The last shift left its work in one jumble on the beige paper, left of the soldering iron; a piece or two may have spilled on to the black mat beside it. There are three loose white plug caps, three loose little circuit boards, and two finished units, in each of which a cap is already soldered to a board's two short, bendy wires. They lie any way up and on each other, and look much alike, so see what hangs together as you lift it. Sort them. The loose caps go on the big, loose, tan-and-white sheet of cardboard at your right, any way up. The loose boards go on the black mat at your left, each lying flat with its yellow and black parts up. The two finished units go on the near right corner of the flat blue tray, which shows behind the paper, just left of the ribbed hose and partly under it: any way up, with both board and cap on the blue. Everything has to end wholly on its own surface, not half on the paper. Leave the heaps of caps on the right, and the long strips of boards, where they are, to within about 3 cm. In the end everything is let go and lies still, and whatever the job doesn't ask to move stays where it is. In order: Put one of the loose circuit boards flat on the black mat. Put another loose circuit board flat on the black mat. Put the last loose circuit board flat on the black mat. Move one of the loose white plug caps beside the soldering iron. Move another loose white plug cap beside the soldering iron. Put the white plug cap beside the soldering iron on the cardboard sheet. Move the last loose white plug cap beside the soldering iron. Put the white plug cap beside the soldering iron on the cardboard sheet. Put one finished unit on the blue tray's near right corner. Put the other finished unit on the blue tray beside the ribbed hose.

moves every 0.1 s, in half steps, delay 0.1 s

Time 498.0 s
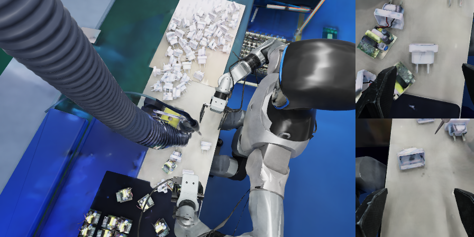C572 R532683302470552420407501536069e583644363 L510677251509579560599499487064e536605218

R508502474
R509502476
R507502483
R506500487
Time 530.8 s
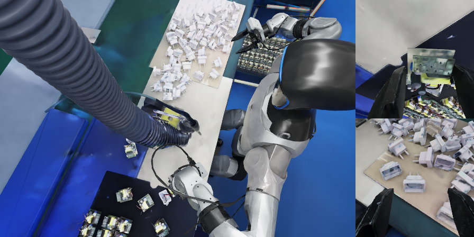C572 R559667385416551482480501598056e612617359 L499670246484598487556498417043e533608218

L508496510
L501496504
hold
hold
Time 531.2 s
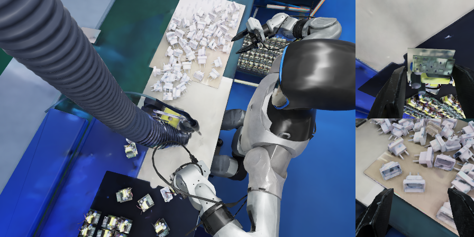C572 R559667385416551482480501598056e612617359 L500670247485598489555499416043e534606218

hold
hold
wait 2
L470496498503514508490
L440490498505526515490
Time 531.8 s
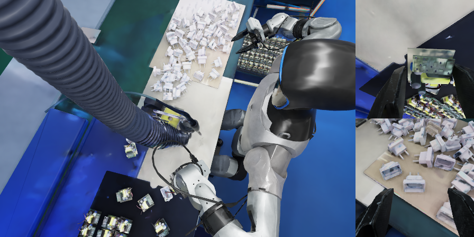C572 R559667385416551482480501598056e612617359 L500670248486598490554499416043e534606218

L416486495507534521490
L408486496507538525490
L410488497506538523490
L411488499506538523490
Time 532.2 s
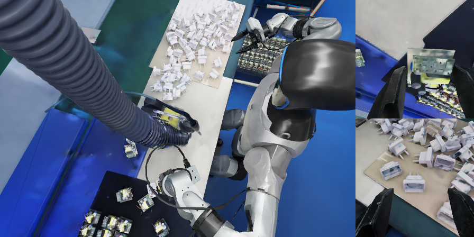C572 R559667385416551482480501598056e612617359 L487668248474597499536509407043e532608219

L412490503506536523490
L416494508504536524490
L419498516505536526490
L420500519505536526490
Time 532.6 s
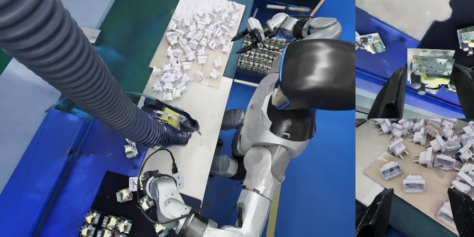C572 R559667385416551482480501598056e612617359 L473668251463592512512518402043e526614221

L424506531504536524490
L426508538504536524490
L430514543506534523490
L432518536504532524490
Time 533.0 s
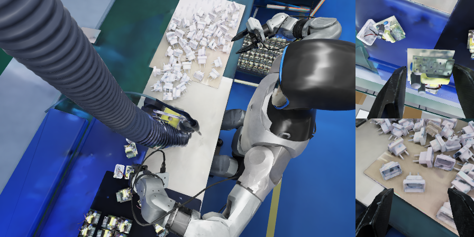C572 R559667385416551482480501598056e612617359 L459669260454584529484524404043e519621227

L453514525501522516490
L457522523500522517490
L460528531502522518490
L460524526501520516490
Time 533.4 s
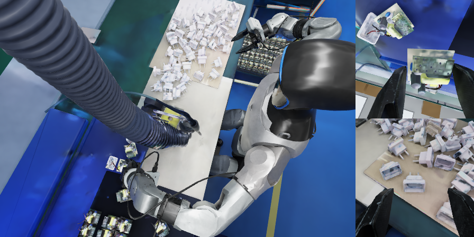C572 R559667385416551482480501598056e612617359 L452675266453579539467525409043e515624232

L480526509499510511490
L492526501501506508490
L501528502500504506490
L500520506500504506490
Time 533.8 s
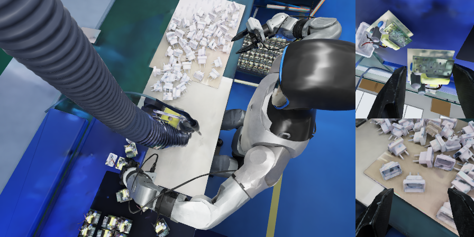C572 R559667385416551482480501598056e612617359 L451681266451578540463524410043e514628234

L500514506
L501512508
L499510509
L498510507
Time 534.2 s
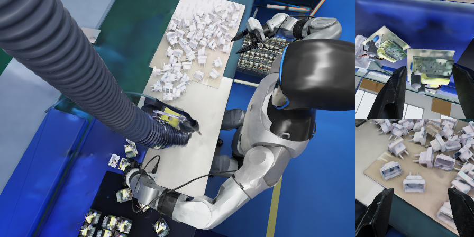C572 R559667385416551482480501598056e612617359 L451684266451577540463523410043e515630234

L500510506
L501512502
L499506503
L496500506
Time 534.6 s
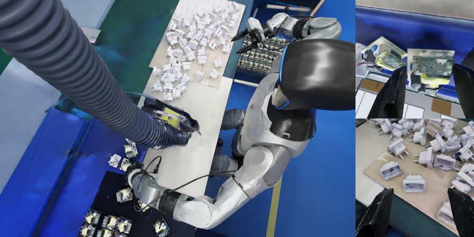C572 R559667385416551482480501598056e612617359 L452686266450577541463524410043e515631234

L496498506
L498498505
L498498507
L498498507
L498498505
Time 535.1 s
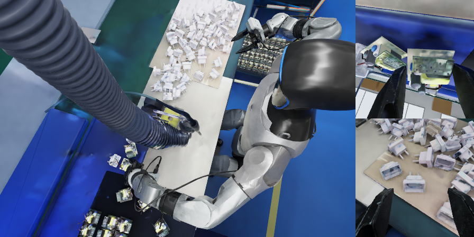C572 R559667385416551482480501598056e612617359 L452686266450577541463523410043e515631234

L498498505
L499498503
hold
hold
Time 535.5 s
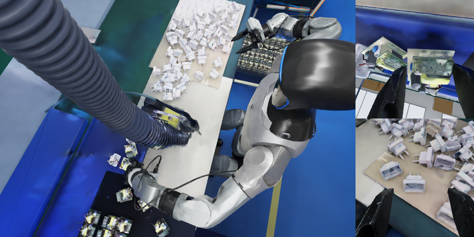C572 R559667385416551482480501598056e612617359 L452687266450577541462523410043e515631234

L498498501500500500515
L498498501500500500515
L500498500500500500513
hold
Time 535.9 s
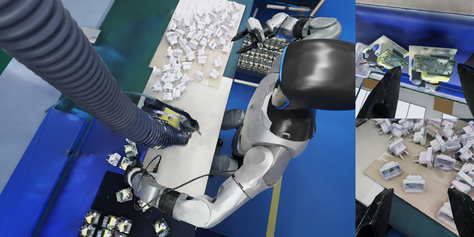C572 R559667385416551482480501598056e612617359 L452686267450576541462523411055e515631234

hold
hold
hold
L513474489
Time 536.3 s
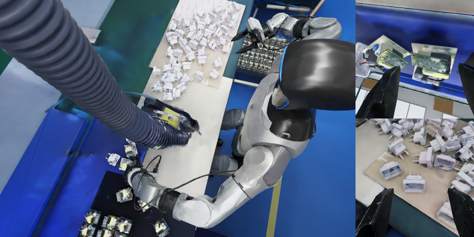C572 R559667385416551482480501598056e612617359 L452686267450576541462523411057e515630233

L526446478
L531422468
L534416469
L532416457506502498500
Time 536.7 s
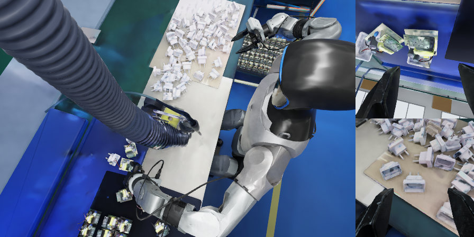C572 R559667385416551482480501598056e612617359 L455677260449577538462520410057e519624227

L528416446506500498500
L518446466
L507474491506502500500
L501492510506502500500
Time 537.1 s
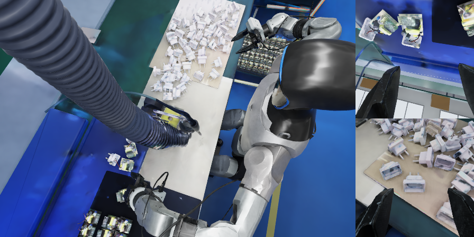C572 R559667385416551482480501598056e612617359 L460666252450577540462522410057e524616222

L499494503
L498496501
L498494501
L498496501
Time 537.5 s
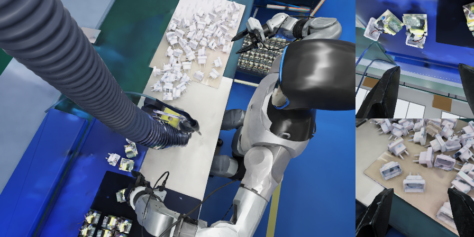C572 R559667385416551482480501598056e612617359 L460665252451577540462522410057e524616222

hold
hold
hold
hold
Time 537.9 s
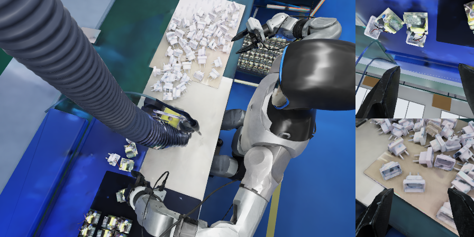C572 R559667385416551482480501598056e612617359 L459665252450577541462523410057e524616222

hold
hold
hold
hold
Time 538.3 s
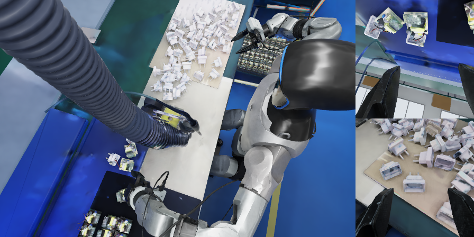C572 R559667385416551482480501598056e612617359 L459665252450576541462523410057e524616222

hold
hold
hold
hold
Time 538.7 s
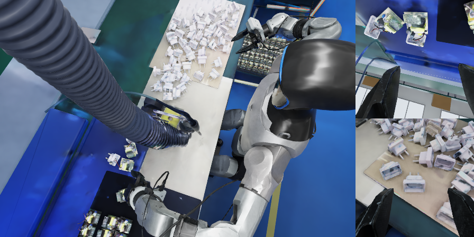C572 R559667385416551482480501598056e612617359 L459665252450576541462523410057e524616222

hold
hold
hold
hold
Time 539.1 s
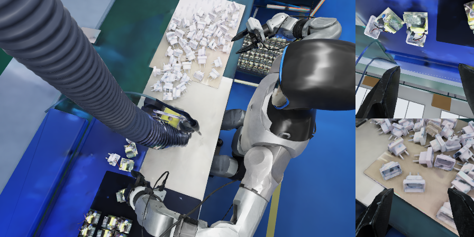C572 R559667385416551482480501598056e612617359 L459665252450576541462523410057e524616222

done
